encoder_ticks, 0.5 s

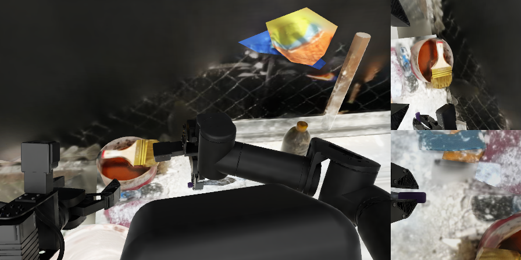R joints -64 -15 76 -85 19 61 81, 499 2 36, 3 10 -99, 100 9 4, 18. L joints -1 48 20 -153 131 64 82, 373 226 269, 81 -12 -58, -16 -99 -2, 108. Camera 6 19 771, 70 -3 -71, -8 -100 -4
1315,1874,2914,1076,2270,2745,2964,18,2042,2593,2278,313,3537,2773,2986,108

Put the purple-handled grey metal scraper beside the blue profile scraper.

1321,1901,2923,1120,2245,2730,2929,0,2042,2593,2278,313,3537,2773,2986,108
